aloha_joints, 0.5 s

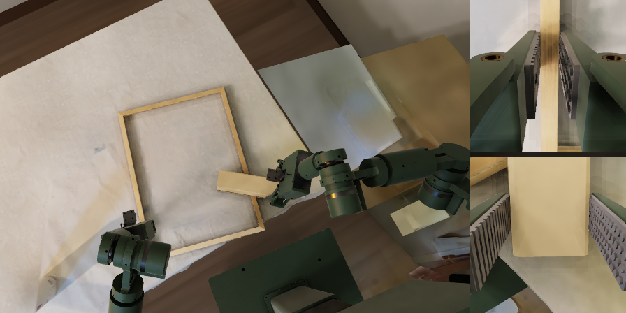R joints 149 -103 19 81 49 -96 -155, 383 -18 44, 12 19 -97, 83 -55 -1, 50. L joints -101 -90 123 -122 -1 121 -27, 417 337 27, 21 -3 -98, -13 -99 0, 12. Camera 230 155 1061, 26 -11 -96, -38 -92 0
[-1.769, -1.574, 2.141, -2.133, -0.017, 2.114, -0.465, 0.14, 2.598, -1.792, 0.333, 1.406, 0.848, -1.668, -2.714, 0.59]

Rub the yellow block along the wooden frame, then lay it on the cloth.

[-1.769, -1.574, 2.141, -2.133, -0.017, 2.114, -0.465, 0.00, 2.576, -1.835, 0.304, 1.452, 0.850, -1.740, -2.636, 0.10]
